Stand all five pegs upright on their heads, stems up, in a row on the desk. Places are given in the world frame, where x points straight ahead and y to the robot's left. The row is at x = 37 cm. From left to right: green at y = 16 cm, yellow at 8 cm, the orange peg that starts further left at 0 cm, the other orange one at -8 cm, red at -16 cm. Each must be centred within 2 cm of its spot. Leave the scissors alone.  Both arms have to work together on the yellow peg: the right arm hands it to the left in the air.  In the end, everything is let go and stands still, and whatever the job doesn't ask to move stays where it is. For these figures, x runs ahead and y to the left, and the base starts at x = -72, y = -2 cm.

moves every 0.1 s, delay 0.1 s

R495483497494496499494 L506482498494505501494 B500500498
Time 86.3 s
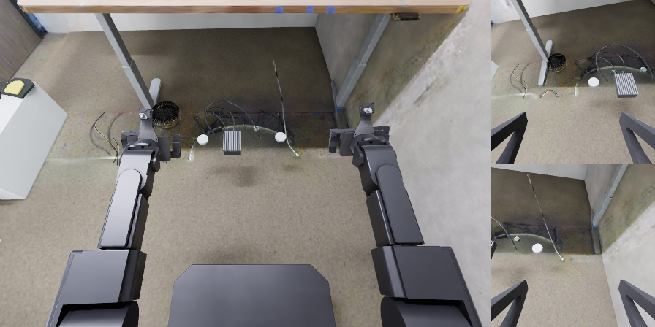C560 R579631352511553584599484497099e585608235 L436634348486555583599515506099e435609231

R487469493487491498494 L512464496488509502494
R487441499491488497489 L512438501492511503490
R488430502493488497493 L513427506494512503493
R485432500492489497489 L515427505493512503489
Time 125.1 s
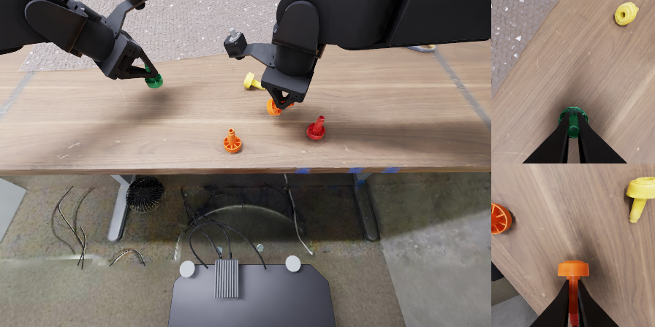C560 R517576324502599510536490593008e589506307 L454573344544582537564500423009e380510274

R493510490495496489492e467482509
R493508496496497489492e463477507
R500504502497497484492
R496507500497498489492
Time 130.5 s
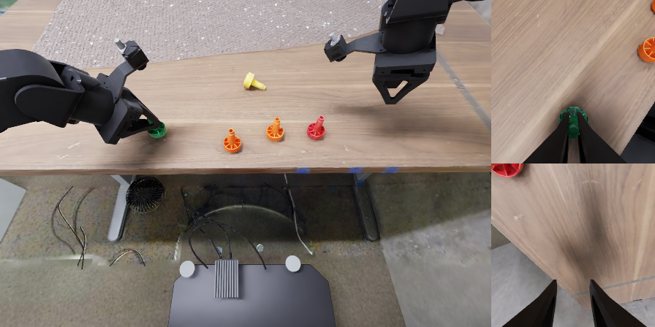C560 R563569323534594496533492594035e605482291 L458582318545581537564500423009e374515263

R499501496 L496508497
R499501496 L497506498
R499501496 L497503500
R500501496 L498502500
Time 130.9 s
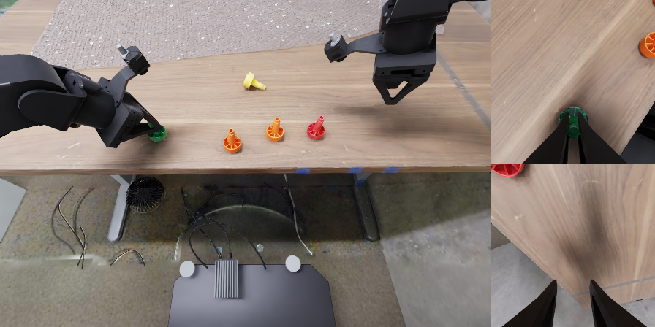C560 R563569323534594496532492594035e605482291 L457583317545582537563500423009e374516263

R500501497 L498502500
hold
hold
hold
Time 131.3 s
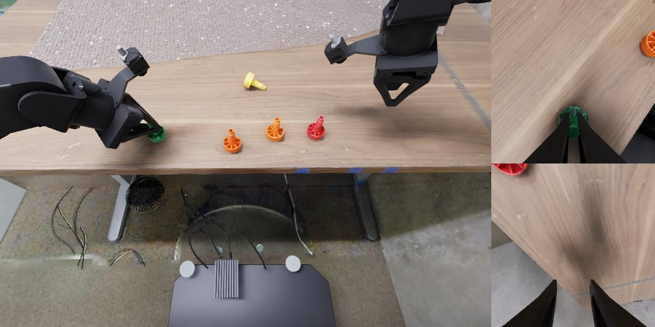C560 R563569322533594496532492595035e606482290 L457583317544582537564500423009e373515262

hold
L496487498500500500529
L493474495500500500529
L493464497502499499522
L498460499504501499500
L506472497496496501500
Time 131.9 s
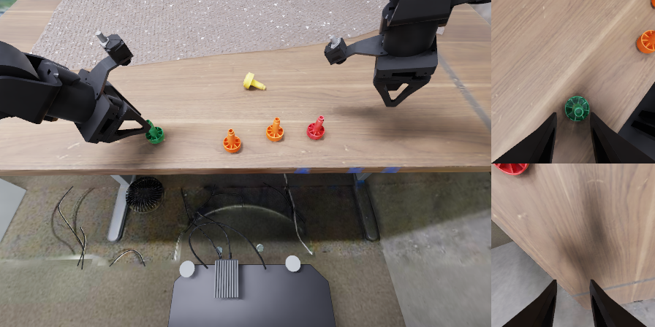C560 R563569322533594496532493595035e606482290 L453576315542583536565500424035e372512259

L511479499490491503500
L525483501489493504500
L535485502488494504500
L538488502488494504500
